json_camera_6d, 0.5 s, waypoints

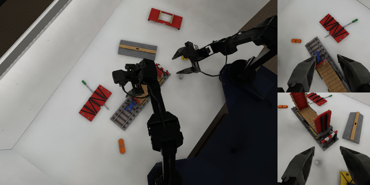R 185 -132 1228, -74 31 60, -22 -95 22, 69. L -58 -11 1149, -45 47 76, -29 -88 38, 56. Camera 1280, 0 -21 -98
{"right": {"position": [0.185, -0.132, 1.228], "rotation": [-0.633, -0.031, -0.774, -0.219, -0.951, 0.217], "gripper": 0.069}, "left": {"position": [-0.058, -0.011, 1.149], "rotation": [-0.845, 0.046, -0.534, -0.285, -0.882, 0.376], "gripper": 0.056}}

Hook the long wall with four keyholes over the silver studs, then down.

{"right": {"position": [0.186, -0.132, 1.228], "rotation": [-0.633, -0.030, -0.774, -0.220, -0.951, 0.216], "gripper": 0.069}, "left": {"position": [-0.182, 0.022, 1.183], "rotation": [-0.944, -0.297, -0.146, 0.237, -0.914, 0.330], "gripper": 0.022}}
